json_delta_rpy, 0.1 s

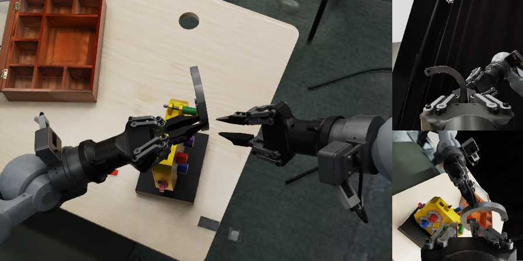R 414 120 280, 1 84 -54, 58 43 69, 24. L 399 154 299, 59 -75 29, -81 -53 26, 13. Camera 108 33 1015, 35 15 -92, 40 -92 0

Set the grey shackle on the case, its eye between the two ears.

{"right": {"position": {"x": 1.9, "y": 0.7, "z": -1.6}, "rotation": {"roll": 0.6, "pitch": 2.3, "yaw": -0.6}, "grip": 0.27}, "left": {"position": {"x": 0.6, "y": 3.0, "z": -0.3}, "rotation": {"roll": -0.9, "pitch": 2.7, "yaw": -0.9}, "grip": 0.00}}
